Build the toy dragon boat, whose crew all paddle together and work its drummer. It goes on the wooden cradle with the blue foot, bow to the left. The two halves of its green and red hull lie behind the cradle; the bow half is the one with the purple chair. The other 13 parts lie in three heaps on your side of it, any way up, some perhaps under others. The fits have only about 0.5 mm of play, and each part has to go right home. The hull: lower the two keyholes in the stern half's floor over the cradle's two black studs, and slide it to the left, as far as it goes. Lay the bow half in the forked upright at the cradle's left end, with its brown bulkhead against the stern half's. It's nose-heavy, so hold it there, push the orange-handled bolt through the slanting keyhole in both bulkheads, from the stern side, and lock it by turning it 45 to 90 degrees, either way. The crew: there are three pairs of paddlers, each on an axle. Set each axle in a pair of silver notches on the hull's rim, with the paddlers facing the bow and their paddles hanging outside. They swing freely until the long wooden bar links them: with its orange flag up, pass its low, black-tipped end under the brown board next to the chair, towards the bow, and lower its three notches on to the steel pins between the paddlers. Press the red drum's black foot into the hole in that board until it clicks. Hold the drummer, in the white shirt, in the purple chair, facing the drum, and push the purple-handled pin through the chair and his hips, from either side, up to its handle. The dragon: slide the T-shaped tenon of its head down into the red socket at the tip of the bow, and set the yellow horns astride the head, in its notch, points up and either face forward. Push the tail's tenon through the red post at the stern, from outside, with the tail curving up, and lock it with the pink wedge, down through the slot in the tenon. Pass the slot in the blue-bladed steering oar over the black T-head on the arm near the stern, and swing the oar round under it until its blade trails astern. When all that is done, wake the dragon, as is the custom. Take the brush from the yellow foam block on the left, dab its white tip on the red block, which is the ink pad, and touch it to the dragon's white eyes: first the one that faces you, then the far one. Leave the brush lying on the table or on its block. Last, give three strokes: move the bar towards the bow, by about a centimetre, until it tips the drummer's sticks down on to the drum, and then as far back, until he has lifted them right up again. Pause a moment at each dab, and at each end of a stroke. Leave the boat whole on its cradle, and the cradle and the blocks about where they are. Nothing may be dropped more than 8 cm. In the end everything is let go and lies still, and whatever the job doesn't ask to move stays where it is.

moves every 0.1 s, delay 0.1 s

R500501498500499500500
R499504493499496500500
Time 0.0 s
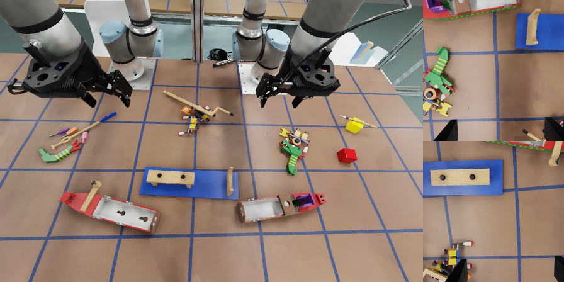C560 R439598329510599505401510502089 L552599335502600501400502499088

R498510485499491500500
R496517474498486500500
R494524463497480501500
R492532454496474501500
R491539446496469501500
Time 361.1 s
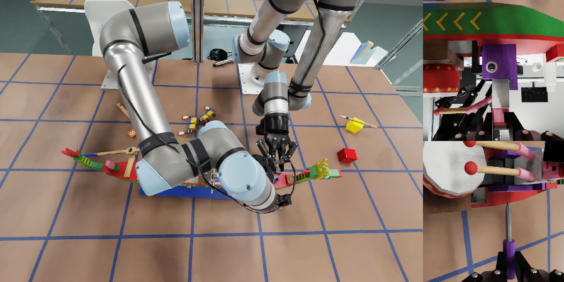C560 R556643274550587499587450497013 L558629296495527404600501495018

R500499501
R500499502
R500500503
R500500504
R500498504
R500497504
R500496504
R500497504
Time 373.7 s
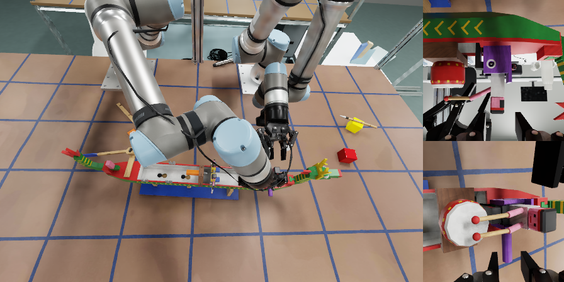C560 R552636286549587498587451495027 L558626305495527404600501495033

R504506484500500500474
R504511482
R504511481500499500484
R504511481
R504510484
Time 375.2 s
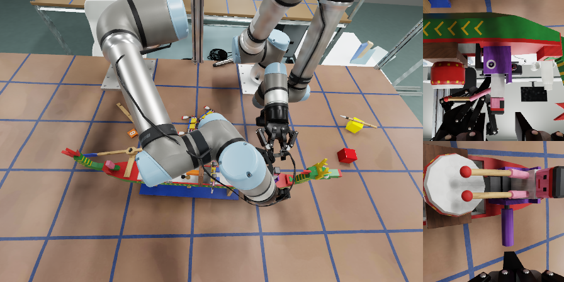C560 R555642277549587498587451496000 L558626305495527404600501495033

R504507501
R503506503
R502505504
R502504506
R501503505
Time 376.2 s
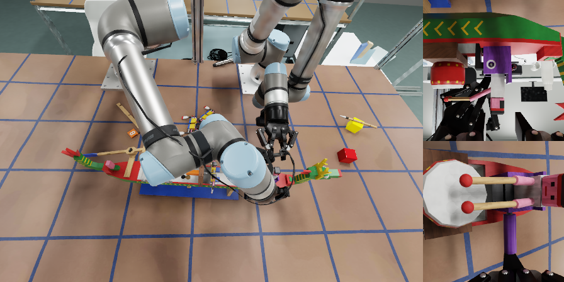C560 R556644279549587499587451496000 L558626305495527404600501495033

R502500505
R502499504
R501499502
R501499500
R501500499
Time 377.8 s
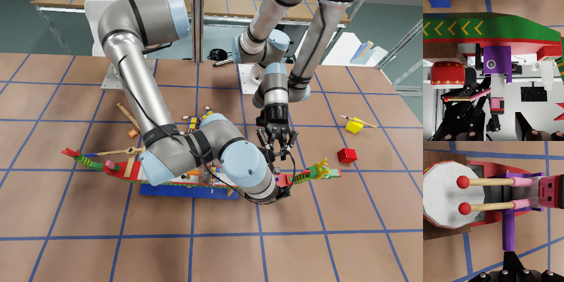C560 R556644279549587498587451496000 L558626305495527404600501495033

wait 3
R497494500
R494489500
R491484501
R490478501
R489475501
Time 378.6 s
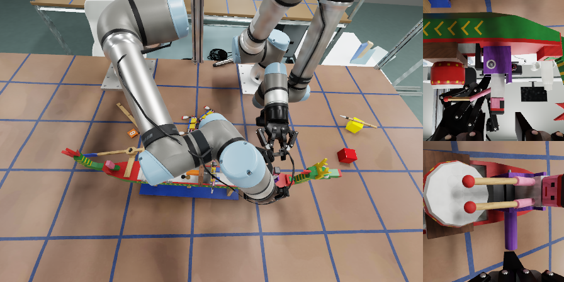C560 R555643279549587499587451496000 L558626305495527404600501495033

R491480501
R494484500
R496489500
R498493500
R499494500
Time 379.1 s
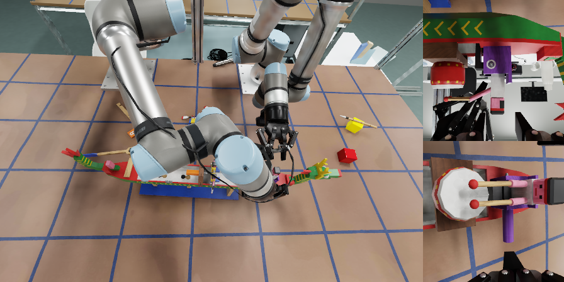C560 R553638279549587499587451496000 L558626305495527404600501495033

R500495500
R500496501
R500497500
R500498500
hold
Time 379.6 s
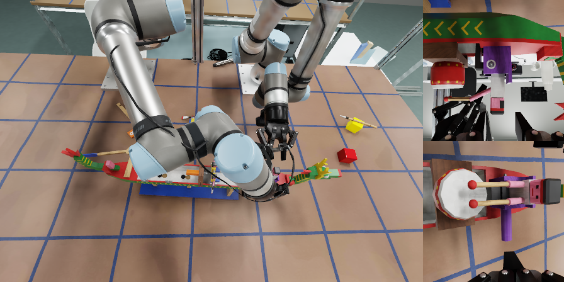C560 R553637279549587498587451496000 L558626305495527404600501495033

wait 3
R497496500
R494490500
R491485500
R489482501
R488480501
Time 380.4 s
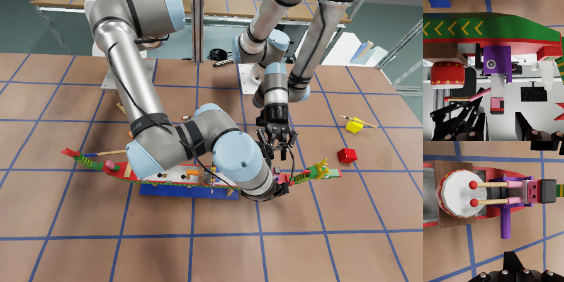C560 R552635279549587498587451496000 L558626305495527404600501495033

R488479501
R488479501
R489481500
R492486500
R495491500
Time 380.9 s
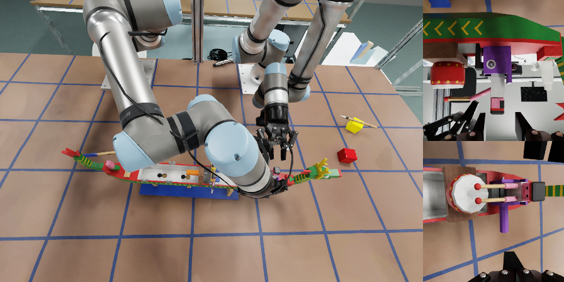C560 R548629279549587498587451496000 L558626305495527404600501495033

R497495500
R499497500
hold
hold
R500500502500501500500
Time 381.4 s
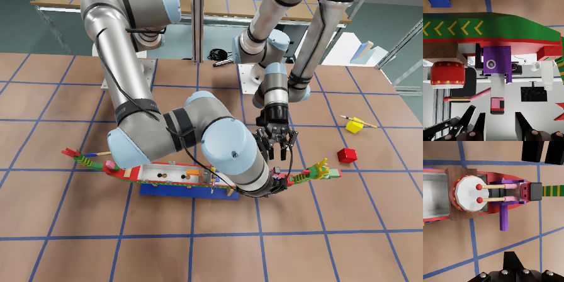C560 R547627279549587498587451496000 L558626305495527404600501495033

R497498506502503502500
R493497513504507504500
R487496522507512506500
R481494533510518509500
R474492542512523512500
R468490551514528514500
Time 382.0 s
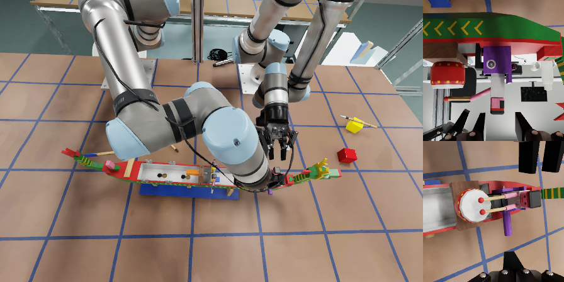C560 R543625285544590499588456483000 L558626305495527404600501495033

R461489559515531516500
R455488567514535518500
R449487573514537520500
R444487577512539521500
R439488580511540521500
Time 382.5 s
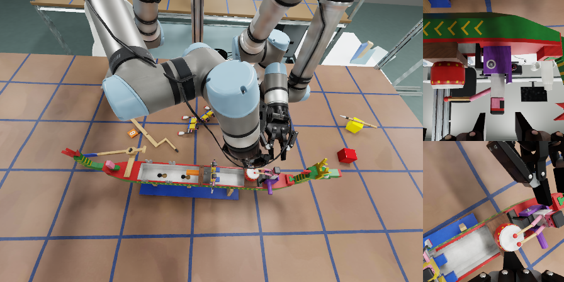C560 R531621304527596500582477448000 L558626305495527404600501495033

R436489581509541521500
R434490581506540521500
R434491579504539521500
R436492575502536520500
R439494569501533519500
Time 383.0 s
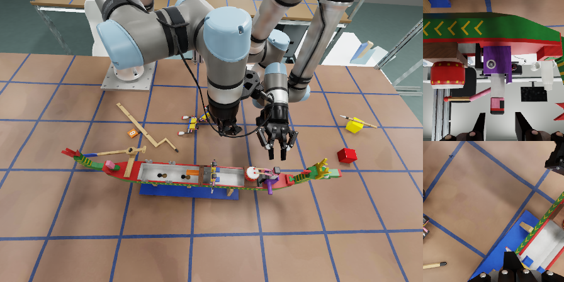C560 R511617328506600501556498417000 L558626305495527404600501495033

R444495562499529517500
R451496553499525514500
R460498543498520511500
R471499531499515508500
R482500520499509505500
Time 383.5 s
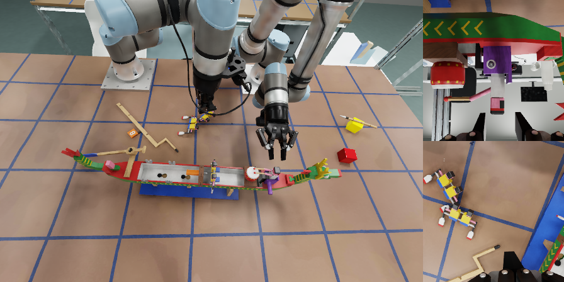C560 R497615343492600501534504406000 L558626305495527404600501495033

R490501512499505503500
R495501507500503502500
R498502504
R499502502
R500502501
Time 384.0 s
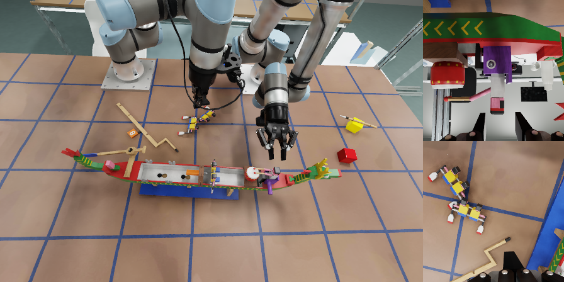C560 R494615347488599501527504404000 L558626305495527404600501495033

hold
hold
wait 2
R501506502500501501500
R502517507500505503500
R505534515501510507500
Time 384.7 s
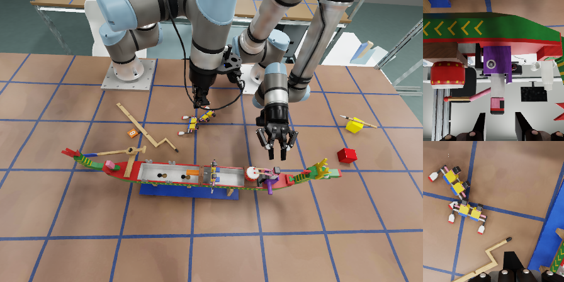C560 R494616347487599501526505404000 L558626305495527404600501495033

R507553524500516511500
R507569534500521515500
R506579541498524518500
R504582546497525520500
R501579546495524520500
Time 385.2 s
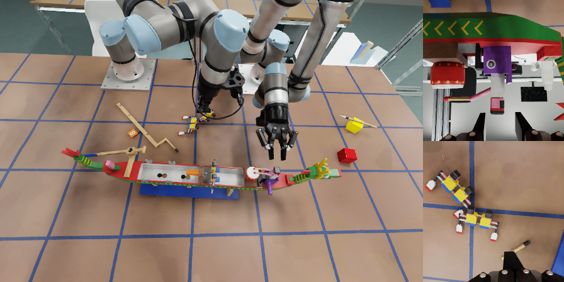C560 R496632355476597505509507401000 L558626305495527404600501495033

R499569542494521518500
R498552533495516514500
R498534522496510509500
R499520513497506505500
R499510506498503503500
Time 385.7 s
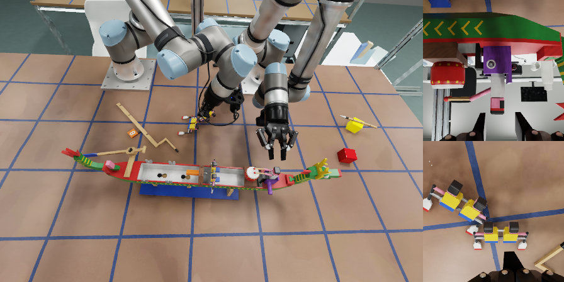C560 R495651367461592507488502401000 L558626305495527404600501495033

R500505503
hold
hold
hold
hold
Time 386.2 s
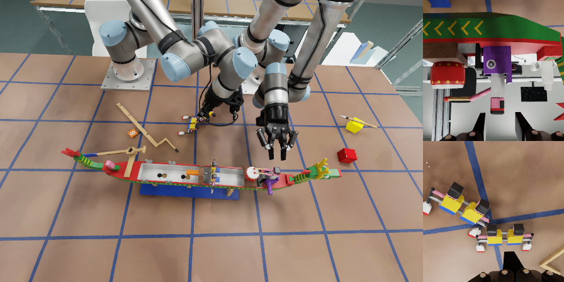C560 R495653368459591506487501401000 L558626305495527404600501495033

hold
R499504499500500499540
R497509499500500499540
R496514500500500499540
R495517500500500499540
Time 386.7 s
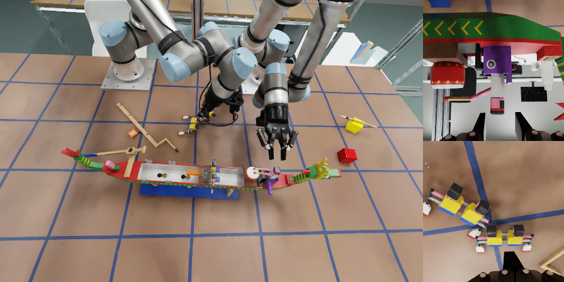C560 R495654368460591506487500401010 L558626305495527404600501495033

R495519500500500500540
R495520500500500500540
R494521500500500500538
R494521500500500500538
R493521500500500500532
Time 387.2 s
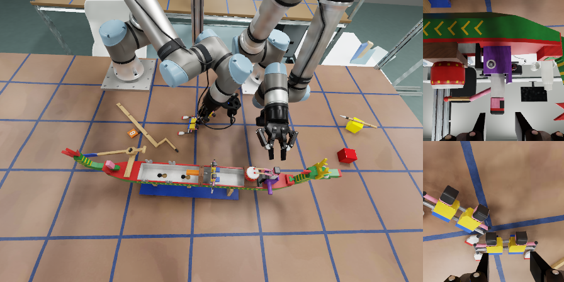C560 R494659368460591506487500401052 L558626305495527404600501495033

R492521501500500500519
R493519501500500500505
R493518501
R493516500
R493515500
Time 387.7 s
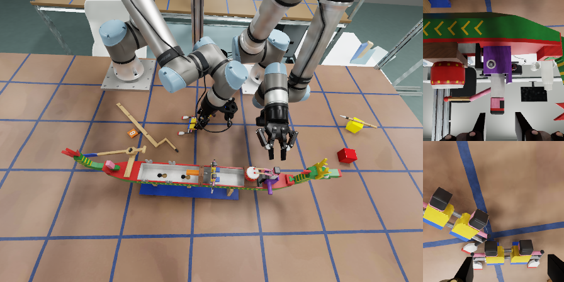C560 R492665368460591506487500401078 L558626305495527404600501495033

R493514500
R495510500
R496508500
R496507500
R497505500
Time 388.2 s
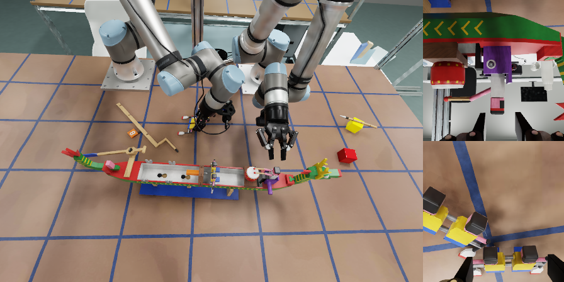C560 R490669368460591506487500401078 L558626305495527404600501495033

R498503500
R499502500500500500460
R499501500500500500460
R499500500500500500460
hold
